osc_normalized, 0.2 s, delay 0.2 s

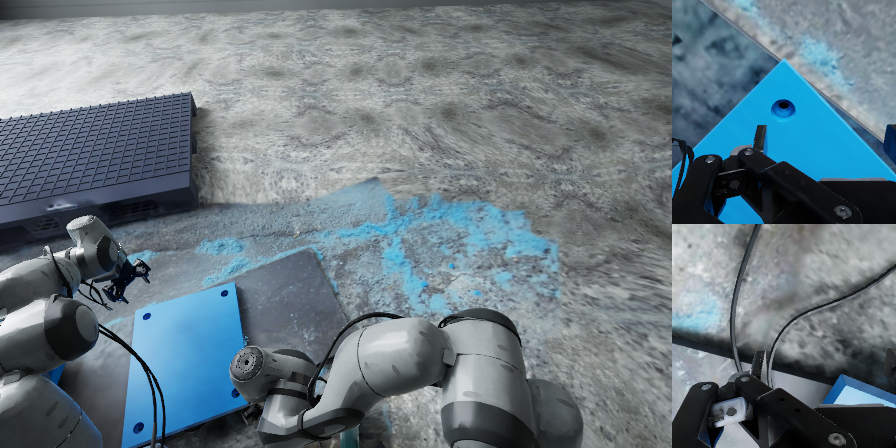R 206 122 134, 3 1 -100, -66 75 -1, 88. L 579 636 145, -6 -3 -100, 88 -47 -4, 87. Camera -47 -65 1133, 68 -1 -73, -3 -100 -2

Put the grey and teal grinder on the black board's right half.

[-0.071, -0.174, -0.001, -0.003, 0.005, -0.143, -0.85, 0.013, -0.024, 0.032, 0.000, 0.000, 0.000, -1.00]
